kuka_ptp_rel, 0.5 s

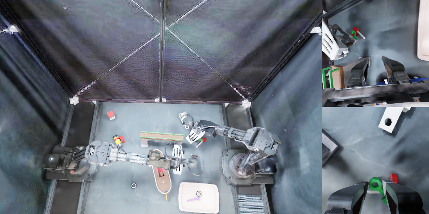R joints -35 1 37 1 53 14, 160 -221 42, -1 -2 -100, 67 -74 1, 22. L joints -3 35 -16 28 46 -13, 42 -133 78, 32 -47 -83, -93 1 -36, 41. Camera -222 6 1251, 44 0 -90, 2 -100 1

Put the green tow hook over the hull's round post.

R: PTP_REL {A1 -0.11, A2 -0.05, A3 -0.06, A4 0.00, A5 0.05, A6 -0.11}
R: GRIP(0.0)
L: GRIP(41.6)
